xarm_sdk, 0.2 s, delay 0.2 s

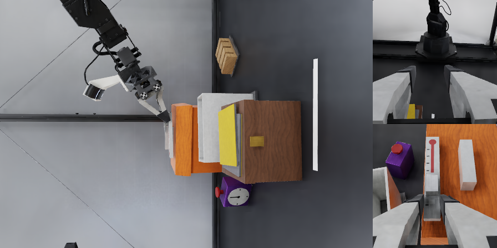R 274 -5 171, 9 84 -54, 99 -10 1, 15. L 11 168 314, 4 -100 0, -100 -4 3, 28. Camera -297 11 227, 98 1 -17, -17 0 -98
right.set_servo_cartesian([274.2, -5.2, 171.3, 179.2, -57.4, 84.7])
right.set_gripper_position(217)
left.set_servo_cartesian([11.4, 167.8, 314.4, 92.0, -88.2, 0.1])
left.set_gripper_position(396)

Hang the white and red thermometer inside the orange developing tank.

right.set_servo_cartesian([275.3, -32.4, 208.6, 164.4, -46.6, 107.1])
right.set_gripper_position(0)
left.set_servo_cartesian([11.2, 167.7, 314.6, 91.3, -88.2, 0.8])
